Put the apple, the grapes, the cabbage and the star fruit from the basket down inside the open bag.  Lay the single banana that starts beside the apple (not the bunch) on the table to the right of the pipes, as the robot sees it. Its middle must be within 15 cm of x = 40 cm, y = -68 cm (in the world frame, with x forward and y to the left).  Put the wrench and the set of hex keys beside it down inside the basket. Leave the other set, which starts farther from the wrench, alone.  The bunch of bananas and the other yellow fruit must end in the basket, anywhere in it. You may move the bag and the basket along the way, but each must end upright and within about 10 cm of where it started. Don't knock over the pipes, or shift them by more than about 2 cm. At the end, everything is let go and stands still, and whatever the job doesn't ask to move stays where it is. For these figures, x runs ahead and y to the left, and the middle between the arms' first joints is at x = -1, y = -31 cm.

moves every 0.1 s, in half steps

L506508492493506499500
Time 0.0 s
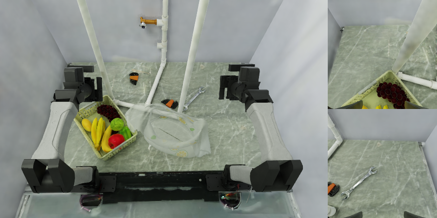C559 R579682382498566575600498504074 L425686378497569572600501503075

L514516483486510501500
L525530466473520501500
L537548445458530502500
L543562432446538500500
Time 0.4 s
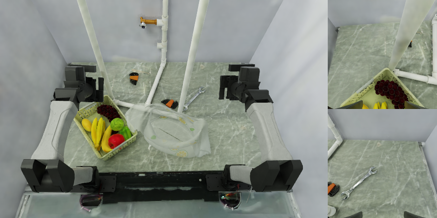C559 R579682382498566575600498504074 L427685377500571571600502497075

L546572424439540499500
L546568418436542500500
L546562418437542498500
L543552419441542496500
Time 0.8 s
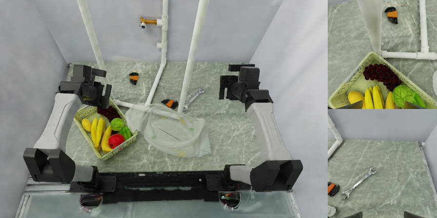C559 R579682382498566575600498504074 L434692369513586550597499477075

L540548419443540495500
L539544423445538494500
L538542431448534494500
L533542450460526496500
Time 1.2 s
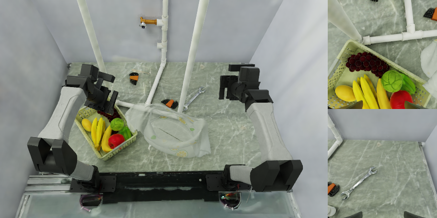C559 R579682382498566575600498504074 L439696363520593532593492464075

L526540467470518496500
L519538480478512498500
L514536486481510498500
L511536483482508501500
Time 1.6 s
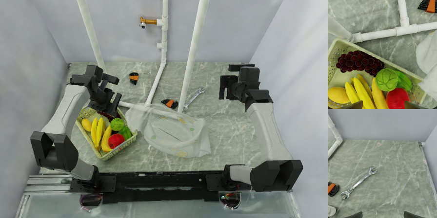C559 R579682382498566575600498504074 L442699362523594524590488459075

L509538479482508501500
L507540475482506501500
L506544474479506501500
L504544473479506501500
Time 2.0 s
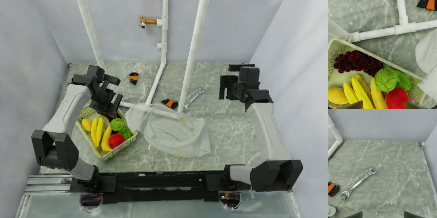C559 R579682382498566575600498504074 L443700362523595522590488458075

L505542475482506501500
L505538475482504501500
L503536477484504500500
L505534478484504500500
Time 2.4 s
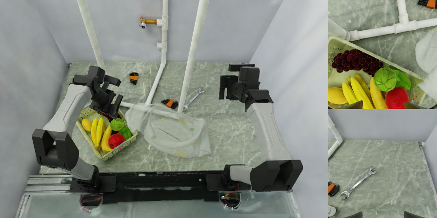C559 R579682382498566575600498504074 L443701361523595521590487458075

L505534478484504500500
L504532480484504500500
L504532480484504500500
L504532480484504500500
L504532480484504500500
L504532480484504500500
L504532480484504500500
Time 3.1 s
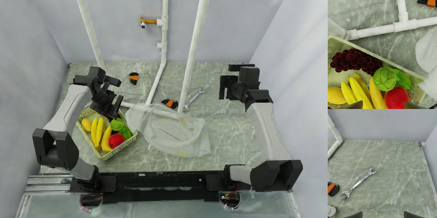C559 R579682382498566575600498504074 L443701361523595520590487458075

L502528481487504500500
L500518487490502500500
L501506493
hold
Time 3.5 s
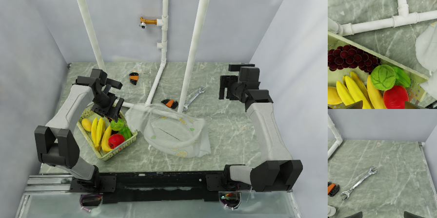C559 R579682382498566575600498504074 L443705359524596514589484458075

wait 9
L501502498498494496500
L503504500499486492500
L505510507501472483500
L508514512503458477500
L507518526509450474500
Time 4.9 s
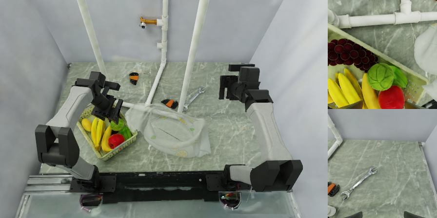C559 R579682382498566575600498504074 L444709357528595511592476468075

L508516540517446473500
L510522539519458480500
L511528534519470487500
L510516532516480493500
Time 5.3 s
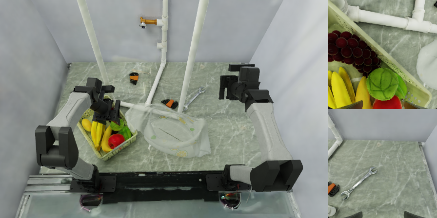C559 R579682382498566575600498504074 L445716357533593516594469485075

L511512534517486495500
L513510539518490497500
L509508533515492497500
L511512527513494497500
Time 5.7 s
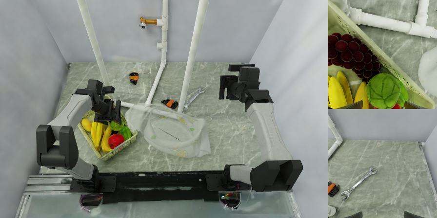C559 R579682382498566575600498504074 L445718359533592520594469488075

L513514526511494499500
L512518523510496498500
L508516522508496499500
L506516518506496499500
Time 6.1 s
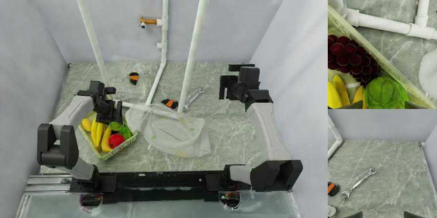C559 R579682382498566575600498504074 L447721360534592521594468487075

L506514515504496498500
L508516509503496500500
L507516508
L507512511
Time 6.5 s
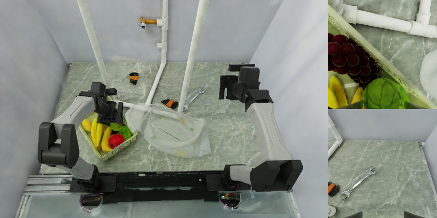C559 R579682382498566575600498504074 L447723359534592519594468487075

L504508514
L503504515506496499500
L503502515506496499500
L501502514504496501500
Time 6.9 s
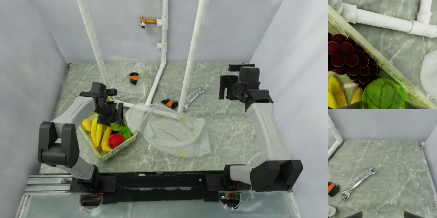C559 R579682382498566575600498504074 L448723359534592519594468487075

L501502514506496499500
L501502514506496499500
L501500514506496499500
L501500514506496499500
L501500514506496499500
L501500514506496499500
L501500514506496499500
L501502514506496499500
L501502511
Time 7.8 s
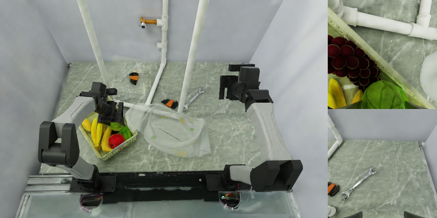C559 R579682382498566575600498504074 L448723360534592521594468487075

L501502506
hold
hold
hold
L498502499499498502495
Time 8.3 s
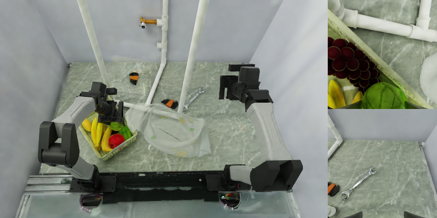C559 R579682382498566575600498504074 L448723361534591522594468488073

L498502499499500502495
L498500499499500502490
L498500499499500502490
L498500499499500502490
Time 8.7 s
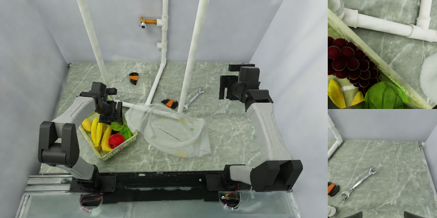C559 R579682382498566575600498504074 L448723361534591522594468488061

L500500500499500502490
L500500500499500502490
L498500499499500502490
L497500500502500501490
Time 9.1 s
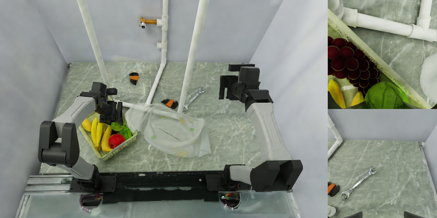C559 R579682382498566575600498504074 L448724361534591522594468488057

L497498500502500501495
L497498500502500501495
L497498500502500501495
L497498500502500501505
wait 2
L492488494499500502500
L489476488
L481452464490502502500
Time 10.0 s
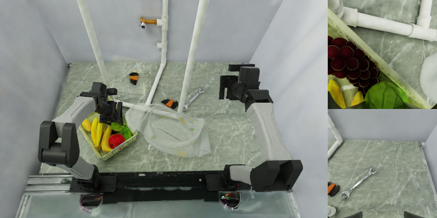C559 R579682382498566575600498504074 L448724361534592521594468488057

L473430442483506502500
L460390454494506501500
L454360478509508502500
L473352504527516501500
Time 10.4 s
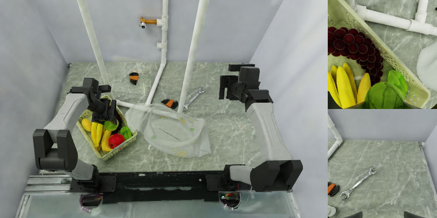C559 R579682382498566575600498504074 L442710357532593520594469488057

L496360515536526503500
L516380513537532505500
L525392510538536507500
L532398508541538507500
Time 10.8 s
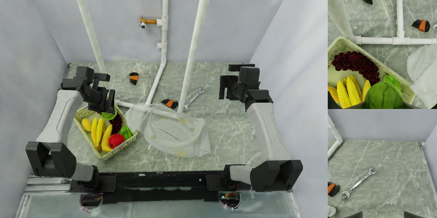C559 R579682382498566575600498504074 L444693362534588534592476470057

L534398509542538508500
L535398508545538508500
L538398507546540509500
L542402503545540508500
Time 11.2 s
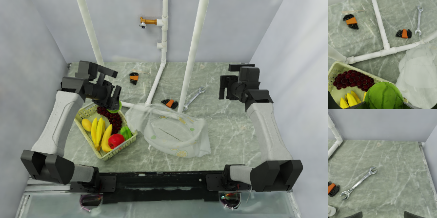C559 R579682382498566575600498504074 L451681364540581543584486448057

L546402504545540508500
L554408500543542507500
L559414497545544505500
L566422492542546503500
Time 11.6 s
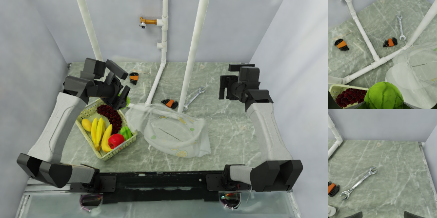C559 R579682382498566575600498504074 L462673363548575545570498429057

L569426491540546502500
L576432489538548500500
L583438487535550498500
L558450493528536497500
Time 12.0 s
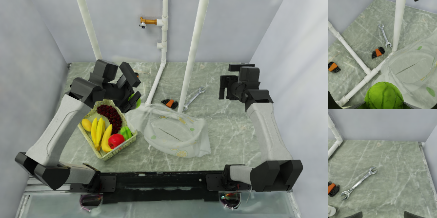C559 R579682382498566575600498504074 L474668359558570541551508414057

L562458491524536496500
L570464487524540496500
L563466489521534496500
L571468485519538495500
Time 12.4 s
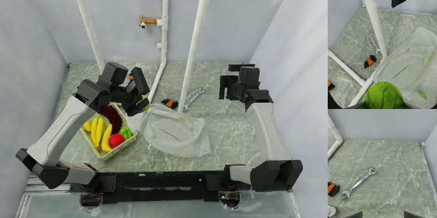C559 R579682382498566575600498504074 L483667355564569535535514407057

L575470484519540495500
L567470487518536494500
L576474479519540492500
L577474478519540492500
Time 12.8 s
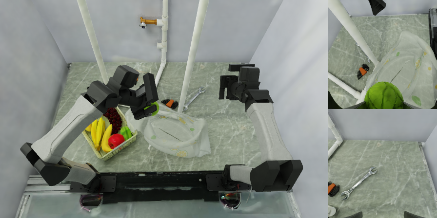C559 R579682382498566575600498504074 L492667352569568526518519403057

L572474481519536492500
L579480476519538492500
L580480475520538491500
L577478475519538490500
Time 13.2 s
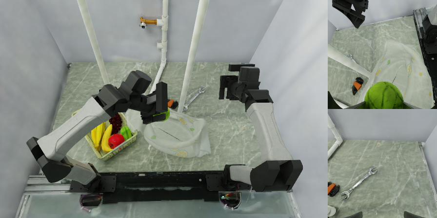C559 R579682382498566575600498504074 L503668346573566516500524403057

L581484473519538487500
L585488474519536487500
L579488476517532485500
L575512484513528487500
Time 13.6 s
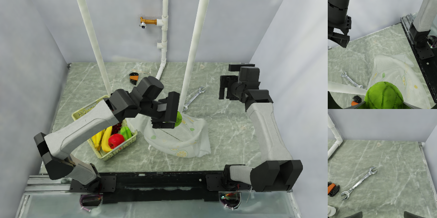C559 R579682382498566575600498504074 L515668341578562508485531406057

L571536495510522488500
L553536502508516491500
L544548510505512494500
L536550519506508492500
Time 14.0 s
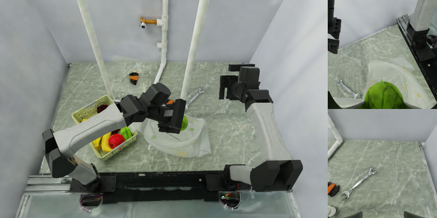C559 R579682382498566575600498504074 L520675341579562505480532407057

L530546520506506492500
L529558521505506494500
L531562525505506494500
L528550523505506494500
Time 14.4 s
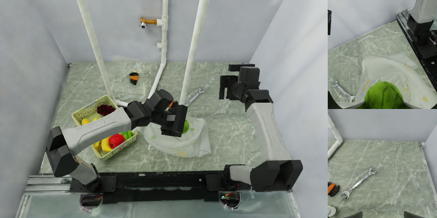C559 R579682382498566575600498504074 L523686342579562504479533408057

L528554525504504495500
L527558530503504493500
L523542526503504493500
L521550525504502495500
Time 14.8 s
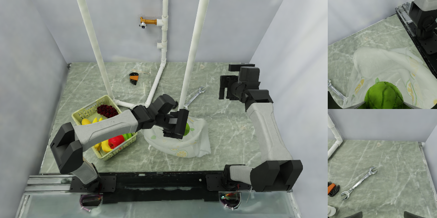C559 R579682382498566575600498504074 L525698345578563503479531407057

L523550526504504495500
L526558529505504494500
L523568529
L520566526503502497500
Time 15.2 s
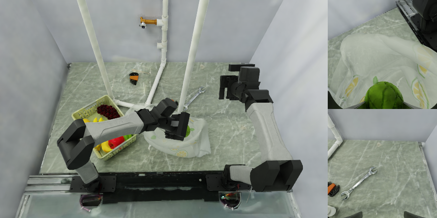C559 R579682382498566575600498504074 L528709347577563503478531407057

L520556524501504496500
L519530521502504494500
L516526521502504494500
L516524518504504495500
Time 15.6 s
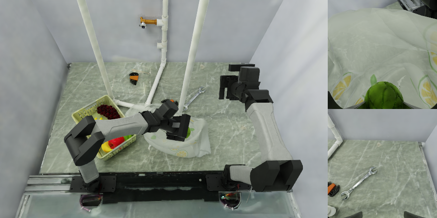C559 R579682382498566575600498504074 L529716350577563503479531407057

L511524514504504495500
L507528511
L504526511501502498500
L507524513
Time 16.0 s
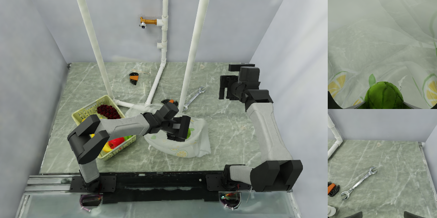C559 R579682382498566575600498504074 L530720350577563503478531407057

L507522513
L504522511500502500500
L501522508
L501522508499502502500
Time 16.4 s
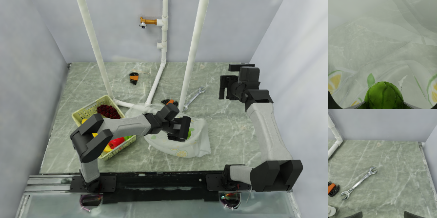C559 R579682382498566575600498504074 L531722351577564503478531407057

L501520508
L500516510
L501510508
L501504508
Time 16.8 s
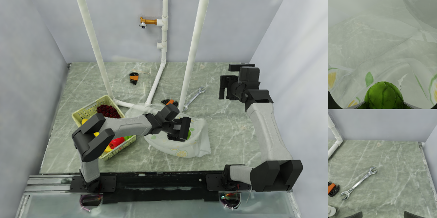C559 R579682382498566575600498504074 L530724351577564503478530407057

L501504508
L499506507
L499506507
L501506506
L501506506
L499506507
L499506507
L501506506
L501506506
L501506506
L501506506
L501506506
L501506506
L499504504
hold
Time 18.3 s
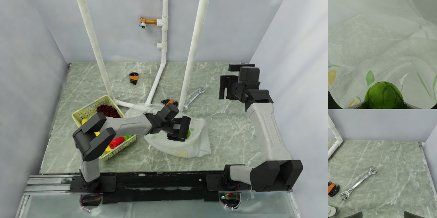C559 R579682382498566575600498504074 L530725352577564502478530407057

hold
hold
hold
L501498498500500500514
L501498498500500500509
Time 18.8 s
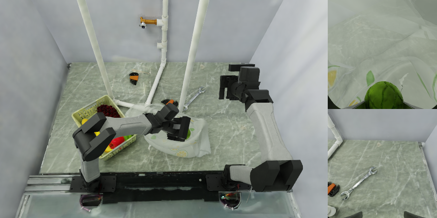C559 R579682382498566575600498504074 L530725352577564502477530407066

L501498498
L502498501
hold
hold
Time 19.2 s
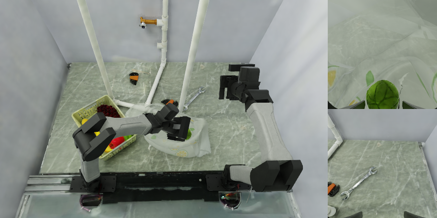C559 R579682382498566575600498504074 L530725352577564502477530407066

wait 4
L495488493499500502500
L487478487497500503500
L471450472494500508500
L453424457490500512500
L446380449491500511500
L450348447494498508500
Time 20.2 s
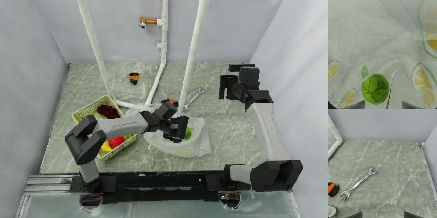C559 R579682382498566575600498504074 L525717348573568499476525406066

L453334449496498505500
L450340444497498507500
L442354438494496511500
L437364438491496514500
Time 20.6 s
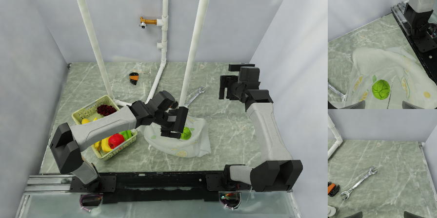C559 R579682382498566575600498504074 L522691342575566499475527407066

L425370447496498512500
L417372456500500510500
L398408474500498513500
L388440489499494514500
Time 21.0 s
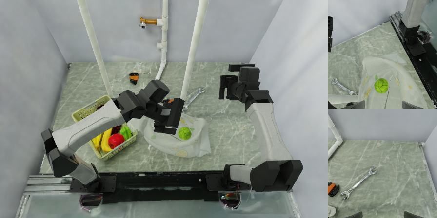C559 R579682382498566575600498504074 L514673339574567500475528407066

L378470501497492516500
L379484503496490515500
L386482498497492513500
L390478493500494510500
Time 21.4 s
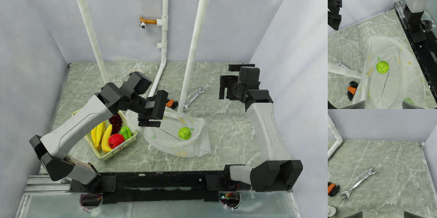C559 R579682382498566575600498504074 L498672345569572504481525405066

L419480483499498507500
L420484481499496507500
L416490483498494506500
L399492491497490507500
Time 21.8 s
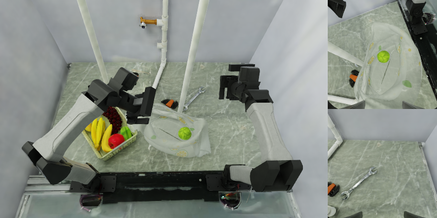C559 R579682382498566575600498504074 L487671347567574508485524404066

L420494484498494506500
L424508477495496509500
L421518474491494511500
L405526477488490511500
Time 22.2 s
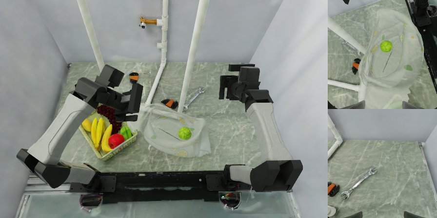C559 R579682382498566575600498504074 L475672350564576512491523403066

L401534476487488513500
L407540471484490513500
L414546466481492510500
L420550466480490509500
